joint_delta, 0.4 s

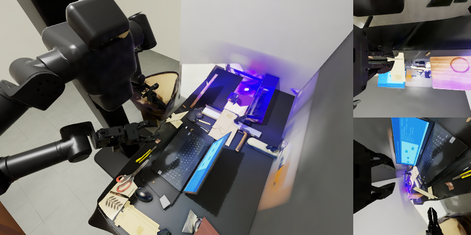R joints -4 -71 54 -145 133 -12 8, 243 7 307, 39 83 -41, -85 49 18, 49. L joints 60 22 -14 -81 114 -9 -59, 28 304 64, 94 0 -34, 34 0 94, 10. Camera 563 -273 930, -37 50 -78, 80 59 1

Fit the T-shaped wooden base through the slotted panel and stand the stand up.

done
